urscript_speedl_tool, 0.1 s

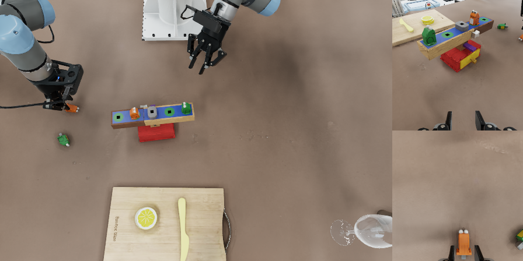R -385 751 414, 0 100 0, -12 0 -99, 32. L 29 715 533, -39 73 -56, -82 0 57, 38. Camera 803, 4 92 39, 100 -4 0

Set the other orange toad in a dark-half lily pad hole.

speedl(in_tool([0.000, -0.004, 0.023, 0.00, 0.00, 0.00]), a=5) # right
rq_move(162) # right
speedl(in_tool([0.000, 0.000, 0.000, 0.00, 0.00, 0.00]), a=5) # left
rq_move(146) # left
